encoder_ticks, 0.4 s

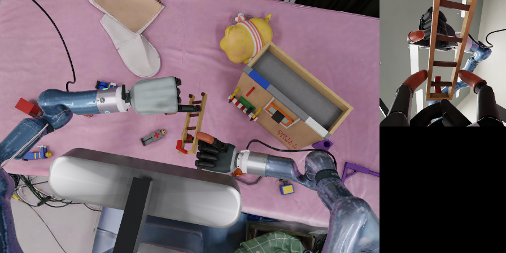R joints 60 -78 0 -64 39 -63 40, 365 -15 255, 10 75 65, 2 65 -76, 47, tips 29 97 122, 23 136 141, 4 69 73, -14 77 67, -32 79 67. L joints -45 -95 -58 -53 -7 -65 132, 419 15 285, 13 -60 -79, 9 -79 61, 60, tips -16 84 130, -3 136 152, 7 71 81, 25 77 72, 45 80 77. Camera 228 -36 1111, 18 4 -98, 20 -98 0
2733,1157,2052,1319,2488,1327,2507,47,29,97,122,23,136,141,4,69,73,-14,77,67,-32,79,67,1533,970,1390,1450,1969,1311,3546,60,-16,84,130,-3,136,152,7,71,81,25,77,72,45,80,77

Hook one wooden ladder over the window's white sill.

2734,1157,2051,1320,2488,1326,2510,0,29,97,122,23,136,141,4,69,73,-14,77,67,-32,79,67,1528,958,1391,1465,1971,1306,3551,67,-16,84,130,-3,135,152,7,71,81,25,77,72,45,80,77
